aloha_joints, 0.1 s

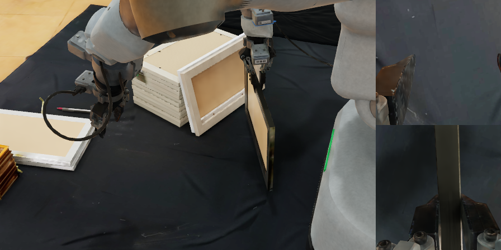R joints -15 36 -48 121 -19 -41 -80, 249 -146 237, -12 6 -99, 91 41 -9, 14. L joints -32 -40 94 -96 -133 28 -26, 519 178 267, 26 -24 -94, -17 -97 20, 56. Camera 62 885 893, 28 -75 -60, -94 -35 0
[-0.553, -0.705, 1.642, -1.675, -2.316, 0.486, -0.462, 0.55, -0.269, 0.633, -0.841, 2.120, -0.338, -0.720, -1.397, 0.14]

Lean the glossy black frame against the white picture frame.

[-0.554, -0.729, 1.635, -1.648, -2.327, 0.496, -0.461, 0.56, -0.291, 0.573, -0.795, 2.065, -0.267, -0.714, -1.394, 0.00]
